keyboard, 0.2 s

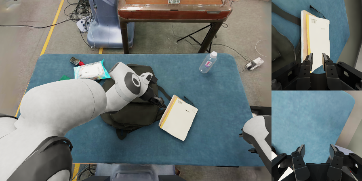R 470 681 47, 0 100 0, 36 0 -93, 55. L 119 741 238, 69 66 -31, 54 -74 -40, 22. Camera 855, -2 91 40, 100 2 0

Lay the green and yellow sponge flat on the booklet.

L> a19 r7 w4 x1
